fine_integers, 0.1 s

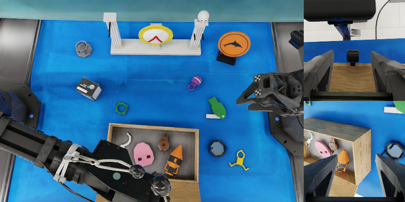R 4 -224 203, 2 56 -83, -11 -82 -56, 45. L -299 9 190, -57 4 -82, 4 100 2, 44. Camera -137 -2 687, 28 1 -96, 2 -100 -1
369,-22369,20256,-25406,1449,157,4544,-29891,944,18953,-434,-25303,-391,4360

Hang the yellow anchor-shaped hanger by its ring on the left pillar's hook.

-3516,-24053,15759,-27363,2011,71,3764,-27673,602,22234,-313,-25217,-104,4353
